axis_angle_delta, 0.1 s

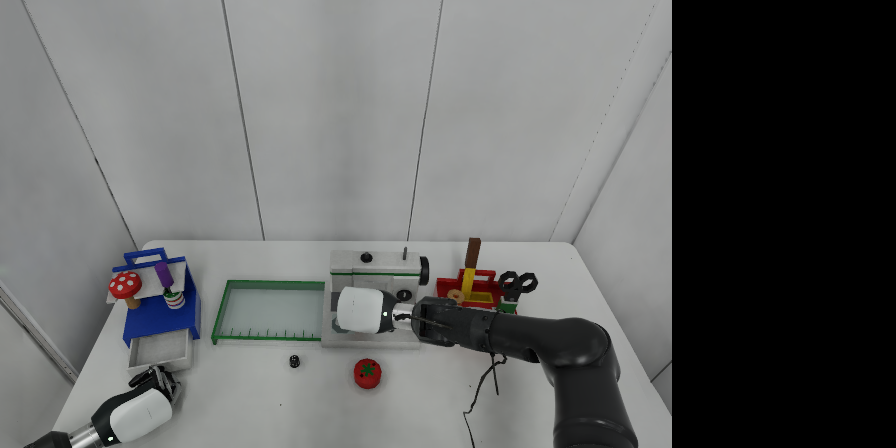R 548 -36 44, 27 0 -96, 3 100 0, 13, tips -57 136 171, -52 172 165, -41 122 106, -59 127 97, -85 124 93. L 426 376 27, 92 19 -35, 20 -98 0, 20, tips -6 132 184, -6 172 179, 5 124 115, 24 130 113, 45 130 116. Camera 9 5 828, 74 1 -67, 0 -100 -1

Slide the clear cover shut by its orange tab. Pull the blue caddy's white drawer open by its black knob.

right position: 0.1 0.3 0.2; rotation: 0.05 0.04 -1.00 0.7; gripper: 0.6; thumb: 0.0 0.0 0.0; ring: 0.0 0.0 0.0; little: 0.0 0.0 0.0
left position: -1.1 0.0 -0.1; rotation: 0.21 -0.65 0.73 0.2; gripper: 1.1; index: 0.0 0.0 0.0
